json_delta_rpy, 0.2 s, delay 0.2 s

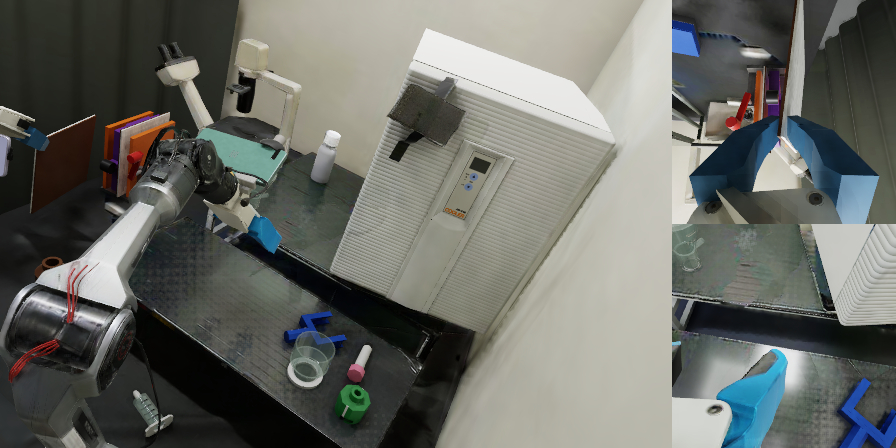R 409 -223 287, 73 -3 -68, 1 -100 6, 65. L 416 318 218, 76 7 -65, -9 100 0, 6. Camera -253 -536 786, 83 21 -51, 40 -87 29

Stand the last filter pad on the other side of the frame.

{"left": {"position": {"x": 0.1, "y": -1.3, "z": 1.4}, "rotation": {"roll": -1.3, "pitch": -0.2, "yaw": -1.8}, "grip": 0.00}}
